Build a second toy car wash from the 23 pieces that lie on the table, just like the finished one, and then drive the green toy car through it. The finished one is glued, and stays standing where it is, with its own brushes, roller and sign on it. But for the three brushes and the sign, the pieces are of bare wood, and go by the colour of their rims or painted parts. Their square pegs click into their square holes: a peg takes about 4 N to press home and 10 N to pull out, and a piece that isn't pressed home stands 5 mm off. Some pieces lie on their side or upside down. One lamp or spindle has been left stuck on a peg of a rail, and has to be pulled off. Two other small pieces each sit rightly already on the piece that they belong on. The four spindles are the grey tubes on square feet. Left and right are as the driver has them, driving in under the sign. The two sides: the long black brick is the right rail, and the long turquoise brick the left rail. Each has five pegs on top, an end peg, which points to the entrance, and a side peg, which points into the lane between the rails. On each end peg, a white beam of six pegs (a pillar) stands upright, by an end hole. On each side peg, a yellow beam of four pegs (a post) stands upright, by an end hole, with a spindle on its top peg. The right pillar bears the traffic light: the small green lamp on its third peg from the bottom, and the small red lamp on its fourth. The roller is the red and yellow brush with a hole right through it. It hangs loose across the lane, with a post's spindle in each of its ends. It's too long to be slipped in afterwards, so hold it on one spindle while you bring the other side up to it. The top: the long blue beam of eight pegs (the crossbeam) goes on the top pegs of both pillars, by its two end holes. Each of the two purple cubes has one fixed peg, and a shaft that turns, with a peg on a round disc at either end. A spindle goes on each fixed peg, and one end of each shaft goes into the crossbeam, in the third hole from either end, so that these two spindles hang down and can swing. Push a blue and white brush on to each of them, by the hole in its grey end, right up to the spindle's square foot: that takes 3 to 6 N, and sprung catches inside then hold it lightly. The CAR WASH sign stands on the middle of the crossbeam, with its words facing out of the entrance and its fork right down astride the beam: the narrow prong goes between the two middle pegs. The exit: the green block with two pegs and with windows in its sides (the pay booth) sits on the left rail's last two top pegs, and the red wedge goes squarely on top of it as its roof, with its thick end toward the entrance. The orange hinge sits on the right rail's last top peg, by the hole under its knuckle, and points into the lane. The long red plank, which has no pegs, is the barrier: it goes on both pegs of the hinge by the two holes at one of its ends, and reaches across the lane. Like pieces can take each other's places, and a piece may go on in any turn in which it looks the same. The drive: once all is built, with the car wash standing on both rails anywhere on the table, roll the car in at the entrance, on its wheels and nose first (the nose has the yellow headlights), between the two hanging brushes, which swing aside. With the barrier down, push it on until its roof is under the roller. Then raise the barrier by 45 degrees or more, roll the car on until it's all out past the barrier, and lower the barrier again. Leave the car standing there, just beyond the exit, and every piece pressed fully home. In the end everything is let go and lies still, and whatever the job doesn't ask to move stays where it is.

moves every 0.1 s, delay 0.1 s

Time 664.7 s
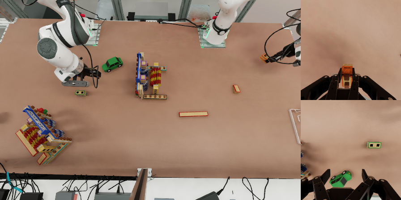C571 R410693350502598518400502504088e372567436 L702711395485597518419498442032e644567442

R458527490492498502500 L478487468503504500490
R465522493494498502500 L483489473503503500490
R464524494494499502500 L481492471503503500490
R463525492494499502500 L479494470503503500490
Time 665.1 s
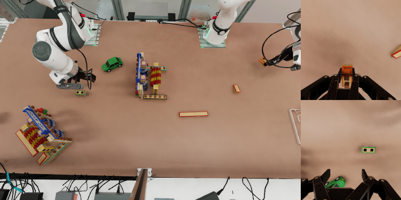C571 R401699347502599513400501504088e371568435 L695709387487597519416499445032e642567441

R459528490493499502500 L474495466502503501490
R465523494494498502500 L480496472502502501490
R465523494494498502500 L477497470502502501490
R465523494494498502500 L474498468502502502490
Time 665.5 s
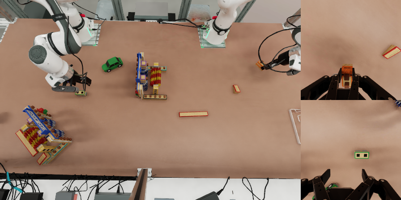C571 R392706344502600509400501504088e369569432 L688709380489597520414500449032e640567440

R462525492493498502500 L469498464502502502490
R468520495495498502500 L475499469502501502490
R473520497495498502500 L472501468502501503490
R479520498496498501500 L471502467502501503490
